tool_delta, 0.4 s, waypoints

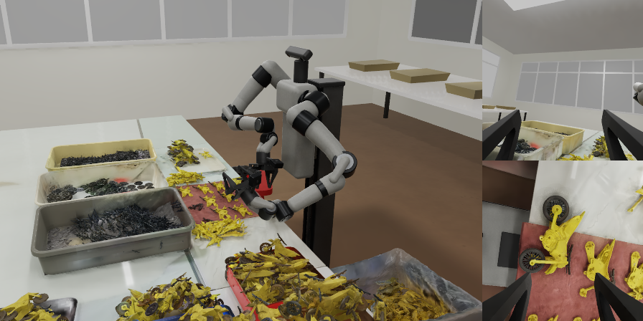R 89 713 1661, 1 94 -33, -84 -17 -51, 56. L -32 600 1524, -56 -63 54, 76 -12 64, 70. Camera 825, 0 34 94, 100 0 0

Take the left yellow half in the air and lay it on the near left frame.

R487504469503500487506 L500500500500500500501
